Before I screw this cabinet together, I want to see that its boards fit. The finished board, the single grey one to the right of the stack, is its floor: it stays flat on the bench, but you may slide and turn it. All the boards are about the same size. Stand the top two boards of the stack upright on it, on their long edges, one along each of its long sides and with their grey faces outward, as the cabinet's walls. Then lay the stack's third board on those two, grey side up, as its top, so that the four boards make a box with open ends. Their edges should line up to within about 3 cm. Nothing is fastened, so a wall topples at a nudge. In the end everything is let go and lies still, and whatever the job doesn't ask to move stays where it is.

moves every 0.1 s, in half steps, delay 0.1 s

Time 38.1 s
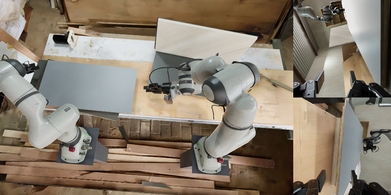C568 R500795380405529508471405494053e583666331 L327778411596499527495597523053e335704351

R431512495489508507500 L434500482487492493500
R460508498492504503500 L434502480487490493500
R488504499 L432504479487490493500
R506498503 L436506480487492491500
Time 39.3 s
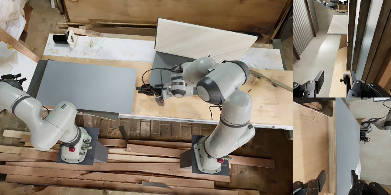C568 R489797379404526509474403502053e578669333 L299797400591496541505600501053e321732338

L500522500
L508532503
L506532501
L500518500
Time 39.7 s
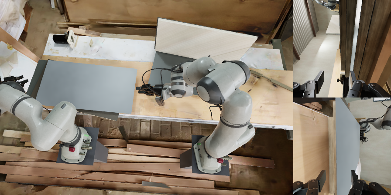C568 R489797379404526509474403502053e578669333 L300801400591496541505600500053e321736337

L498512500
L500514502
L502518502
L500516502
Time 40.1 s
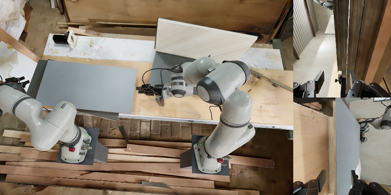C568 R489797379404526509474403502053e578669333 L300805400591496540504600500053e321739337

L500512500
L498506500
hold
hold
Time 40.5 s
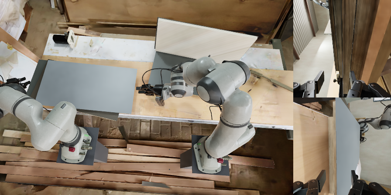C568 R489797379404526509474403502053e578669333 L300806400591496541504600501053e321741336

hold
hold
hold
hold
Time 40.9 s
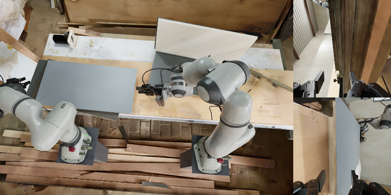C568 R489797379404526509474403502053e578669333 L300806400591496541504600501053e321741336

hold
R472508503
R446516505
R432524507
R458518506
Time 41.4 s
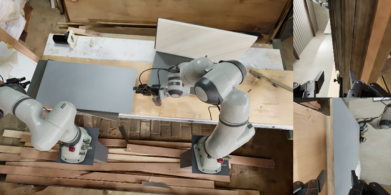C568 R481799380404526509474403502053e575671335 L300806400591496541504600501053e321741336

R475510508
R475508507
R466512505
R470512505
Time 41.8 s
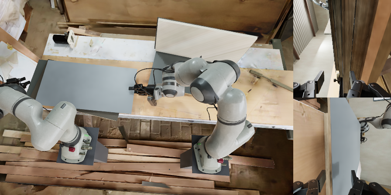C568 R476801381404526509474403502053e572674336 L300806400591496541504600501053e321741336

R480508506
R484506504
R484508502
R484508502
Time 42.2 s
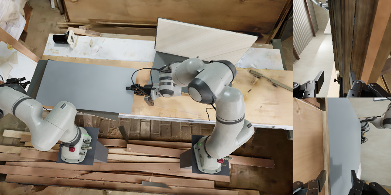C568 R472802381404526509474403502053e570676337 L300806400591496541504600501053e321741336

R484508504
R488508503
R492506503
R498504502
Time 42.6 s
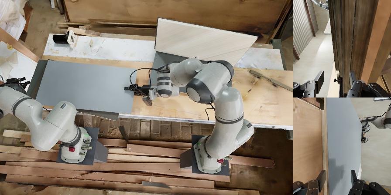C568 R470803381404526509474403502053e569677338 L300806400591496541504600501053e321741336

hold
hold
R498502500502500500460
R498502502502500500460
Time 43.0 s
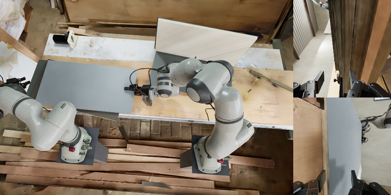C568 R470803381404526509474403501050e568677338 L300806400591496541504600501053e321741336

R498502500500500500460
R500502500500500500460
R498500502500500502469
R498496502500500502472
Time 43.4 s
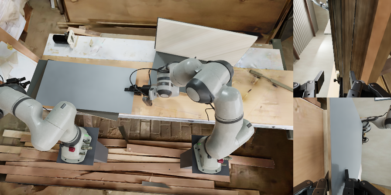C568 R470803381404526509474404501028e568678338 L300806400591496541504600501053e321741336

R496496502500500500472
R496496502500500500472
R496496502
R496496502
R496496502
R498496502
R496488502501500508490
R498482502502500518490
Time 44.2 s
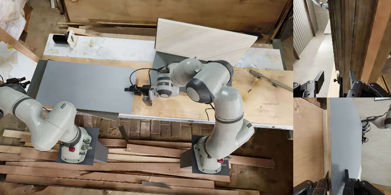C568 R470803381404526509474403501028e569678339 L300806400591496541504600501053e321741336

R496470500502500524490
R498468500502500524474
R498462498502500518476
R498456498502500518477
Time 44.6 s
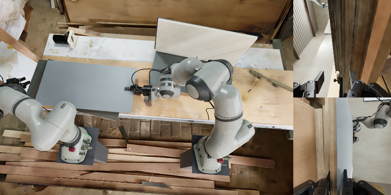C568 R469799382401513510487401500022e570680341 L300806400591496541504600501053e321741336

R492454499501500508479
R486448499500498502480
R466446501500498498480
R450448503500500498490
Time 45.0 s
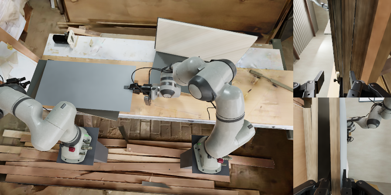C568 R468792382401510510490401500020e571677340 L300806400591496541504600501053e321741336

R432468503
R424478505500500500490
R433484509
R433486511500500500490
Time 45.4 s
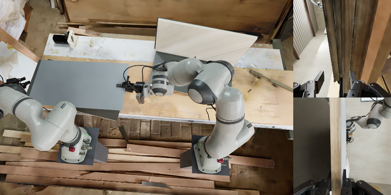C568 R454788382401513509487401500020e568677336 L300806400591496541504600501053e321741336

R435488510
R436490508
R458492506
R471492507
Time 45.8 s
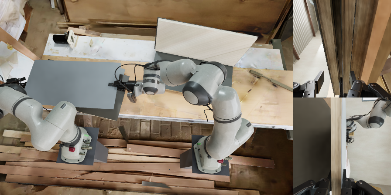C568 R443788383401514510486401500020e564680337 L300806400591496541504600501053e321741336

R473490507500500500490
R466488505
R468490503
R476492502
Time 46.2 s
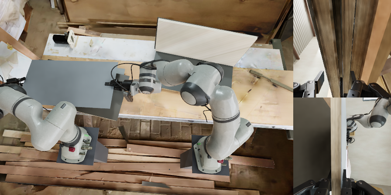C568 R438787384402515510485401500020e561682337 L300806400591496541504600501053e321741336

R482494504
R482492504
R480490504
R480492504
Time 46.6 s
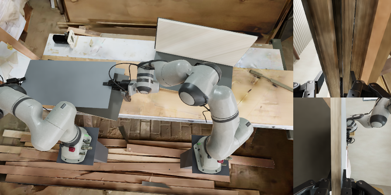C568 R435787385402515510485401500020e560684338 L300806400591496541504600501053e321741336

R484492502
R490492501
R496492500
R496492502
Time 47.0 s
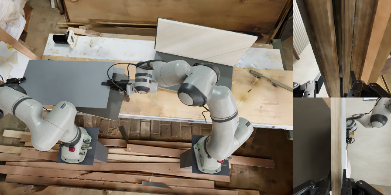C568 R433787385402515510485401500020e559685338 L300806400591496541504600501053e321741336

R496492502
R496492502
R496492502
R496492502
R498492500
R498494500
R500496498
R500496498
R500496498
R500496500
R500496500
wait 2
L500492500498500498460
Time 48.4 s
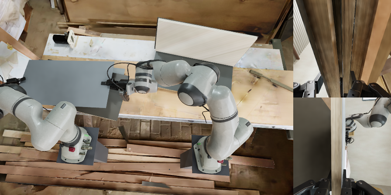C568 R433787385402514510486401500020e559685338 L300806400591496541504600501053e320741336

R500498500500500502490 L498486500498498496460
R500498498500500504490 L498478500498498496460
R500500498501500506490 L498476502499498494461
R502502500501500506490 L498472502499500494470
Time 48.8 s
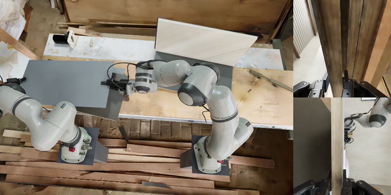C568 R433786385401512510488401500020e559685338 L300804400591495542506600499021e320739336

R502500500501498506490 L498460502501500490480
R506488499501498506490 L502446502502500496481
R514482499501500506490 L510438499502500500481
R530480497501500506490 L526428499502500504490
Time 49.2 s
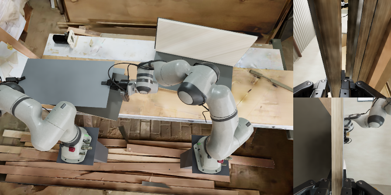C568 R433786385401508509492400500020e560685339 L300799400591494542507600499020e321735337

R540478496503500508490 L536422500503500506490
R532484497 L530442499
R536486497504500504490 L536448498506500501490
R544484494508500503490 L544450498510500499490
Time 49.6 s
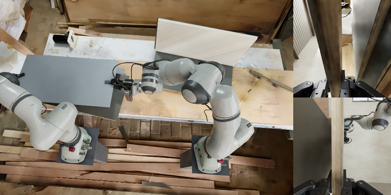C568 R440782385401504510496400498020e564682339 L306788400591498541503600500020e325716341

R558478494509500505490 L558438498510500501490
R566478496510500503490 L566442502512502501490
R570482495514498501490 L570458499516504498490
R567486491514498499490 L570474495516506496490
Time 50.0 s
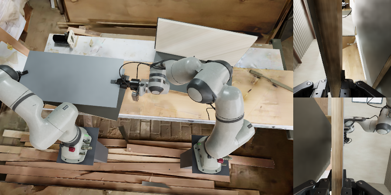C568 R451778384400501510498400491020e569677338 L317780401591496540501600508020e330704343

R567488491514498499490 L570476497516508496490
R568486493516498498490 L570470499516510498490
R569486491516498496490 L570476499518512498490
R569488491516498496490 L572480499518514498490
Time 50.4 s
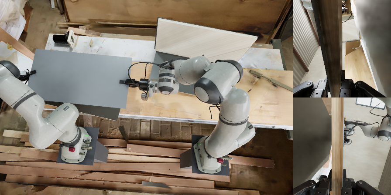C568 R467775383400501509497402478020e576670334 L333778400594491533502598520020e335698346

R569488491516496496490 L570478497518514498490
R567488491514496497490 L568474497516514498490
R570488493514496497490 L570474497516516500490
R569488491516496496490 L572476497518518502490
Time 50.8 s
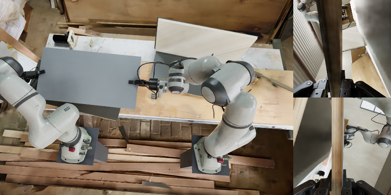C568 R479774382400503508495405469020e582666331 L346776400597489523504595530020e339695349

R567490491516494496490 L570478497518518502490
R570488493514494497490 L570478497516518500490
R570488493514494497490 L570478495516520502490
R565486492514496497490 L566478496517518504490
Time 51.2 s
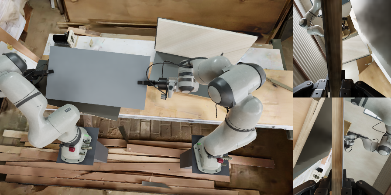C568 R495772381400506505493410457020e588662326 L362775400599490506507590542020e346690352

R567488491516496494490 L568478497518518504490
R567488491516496494490 L568478497518518504490
R564488494514496495490 L564480496517518504490
R566490494514496497490 L564478500517518506490
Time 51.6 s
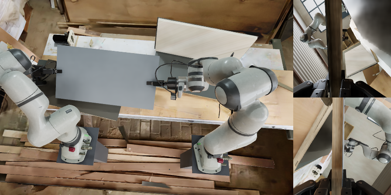C568 R509770380400509504490416447020e594658322 L376773400600495492508585553020e353685354

R567490491514494495490 L566478496517518506490
R566490494512496495490 L564480496515516507490
R568488495514496495490 L566480498515516507490
R566490494516496496490 L564478496517516508490
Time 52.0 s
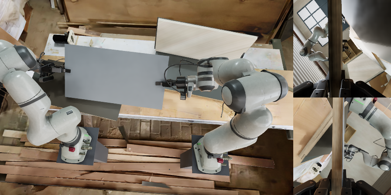C568 R522769379401513502489423438020e599656317 L389772400598503480510578561020e361679354

R566490494514496497490 L564478498517516508490
R570488493512498495490 L568478499517514508490
R570488493514496495490 L568480497517514508490
R568488493514496495490 L566480496517512508490
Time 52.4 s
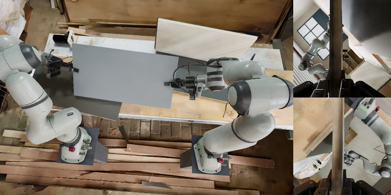C568 R534767378401516502487429431020e603654313 L401770400595513471512571569020e368673352

R570490495514498495490 L568478497517512506490
R572490493516498494490 L570478499519510506490
R572488493516498494490 L570480501517510506490
R572490495514500497490 L570478501517508506490
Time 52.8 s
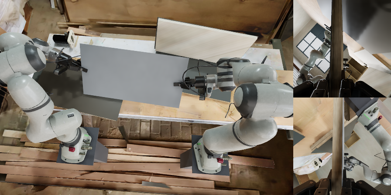C568 R548766377402520502486438423020e607653307 L415769400590524464514562577020e376667348

R570490495514500497490 L568478501517506504490
R568490495514500497490 L566480500516504502490
R572488495516500496490 L570480499516504502490
R572488497516500496490 L570478501516502500490
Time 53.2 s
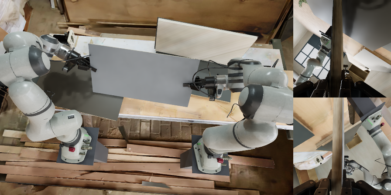C568 R564764376403523505484449415020e610652303 L431767400587533463516551584020e384662342

R570490497514500497490 L569478503516502500490
R570490497514500497490 L570478501516500498490
R572490497516500498490 L571478503516500496490
R570490495514500499490 L570478501514500495490
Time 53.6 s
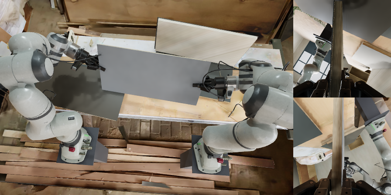C568 R578763376404525508482460410020e613652301 L445765401586539466517541590020e390658337

R570490495514500499490 L571478503514500495490
R570490497516500498490 L571476503516500494490
R570490497516500498490 L570476501516498494490
R572490497514502499490 L570476501514498495490
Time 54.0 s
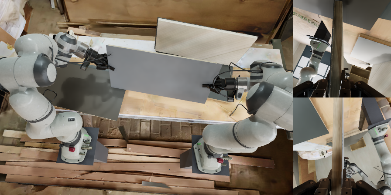C568 R592762375404526511481471406020e616653302 L459763401586541470519530594020e394657333

R570490497514502499490 L570476501514500495490
R570490497514502499490 L571476505516500494490
R572490499516500500490 L573474503516500494490
R572492499516500500490 L572476501516498494490
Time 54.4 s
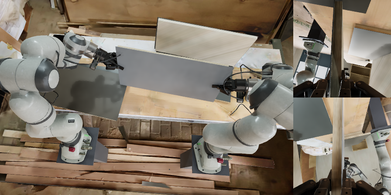C568 R606760374405526515480482404020e619654304 L473761402587542474520519596020e398656330

R570492499514500499490 L570476501514498495490
R570492495514502499490 L570478501514500495490
R572494497514502499490 L573480505514500495490
R572500497514502501490 L573484505514500495490
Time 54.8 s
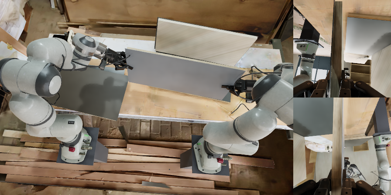C568 R620759373405526519479493402020e623656309 L487759401587544478521508597020e401655328

R572510499510500499490 L571498503510500495490
R568518499508500499490 L566506502508500495490
R562520498506500499490 L563508504508500495490
R542512498 L543498504506498495490
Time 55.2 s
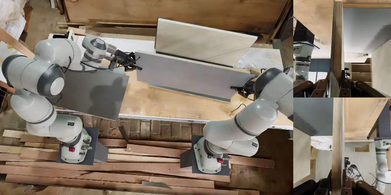C568 R632763373405525520479500402020e628659316 L499761401587544480522501598020e404656330

R530512499 L530500503
R522512500500500500490 L524504504
R528518497 L529508505
R526516497 L527504505
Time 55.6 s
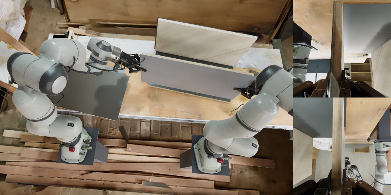C568 R638767373406525521479501402020e632663322 L506766401588544481522499598020e406658334

R520508500 L521496506
R516506500 L517494506
R516506498 L517494504
R516508496502500502490 L517496504
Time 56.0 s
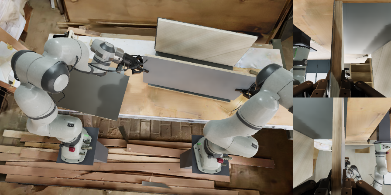C568 R641769373406525521479501402020e634666325 L509768401588544481522499598020e407659337

R514506499 L517496504
R514504499 L515494507
R508498499 L511490507
R506496499 L507486505
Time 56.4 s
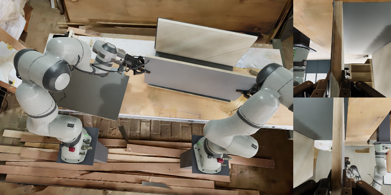C568 R643771373405525521479502402020e636667327 L511769401588544481522499598020e407660338

R502496500 L504484504
R502496500 L504486504
R502496500 L504486504
R502496498 L504486504
R502496498 L504486504
R502496498 L504486504
R502496500 L502486504
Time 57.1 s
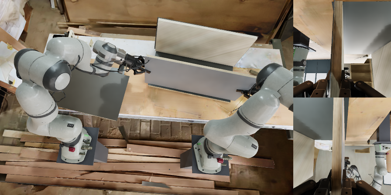C568 R643771373405525521479502402020e636667327 L511769401588544481521499598020e407660338

L502490502
L502494502
hold
hold
